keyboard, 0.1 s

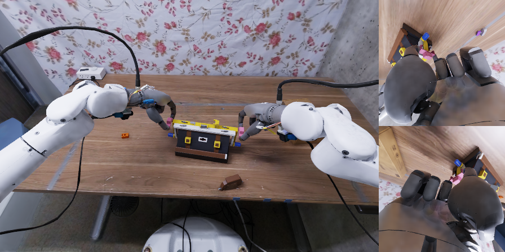R 176 494 431, -17 99 2, -18 -1 -98, 40, tips -43 -136 237, -43 -189 238, -13 -138 139, 5 -143 129, 24 -149 124. L -81 493 481, 16 99 -5, 19 2 98, 40, tips -59 143 226, -59 194 226, -25 148 130, -6 153 123, 13 163 111. Camera 617, -1 73 69, 100 1 0

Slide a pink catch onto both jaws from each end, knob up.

R> a1 x40 L> d1 x40
